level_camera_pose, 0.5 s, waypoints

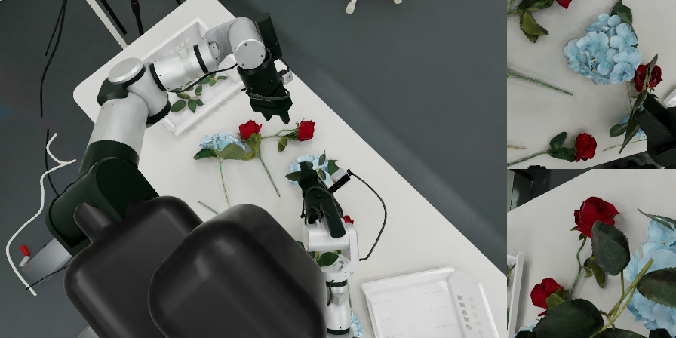R 173 861 144, -5 65 76, 56 65 -51, 65. L 64 755 290, 35 84 -41, 79 -50 -36, 50. Camera 1056, 0 98 18, 100 0 0
R543715286495565576556565449065 L516689322535584459579450464050

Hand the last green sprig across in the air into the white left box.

R525706295474548584553580471024
